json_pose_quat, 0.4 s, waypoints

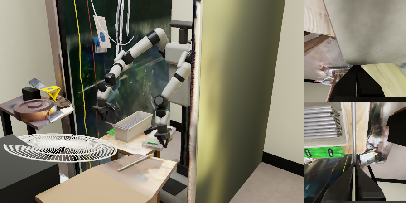R 560 -133 122, -1 2 -100, 99 11 -1, 6. L 430 224 22, -7 15 -99, -96 -28 2, 0. Camera 1645 1198 853, -71 -62 -34, -66 75 0
{"right": {"position": [0.560, -0.133, 0.122], "rotation": [0.012, -0.669, -0.744, -0.003], "gripper": 0.006}, "left": {"position": [0.430, 0.224, 0.022], "rotation": [0.039, -0.797, 0.599, 0.072], "gripper": 0.000}}

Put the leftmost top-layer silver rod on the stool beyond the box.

{"right": {"position": [0.566, -0.136, 0.071], "rotation": [0.011, -0.712, -0.702, -0.008], "gripper": 0.000}, "left": {"position": [0.446, 0.200, 0.023], "rotation": [0.027, -0.758, 0.649, 0.050]}}
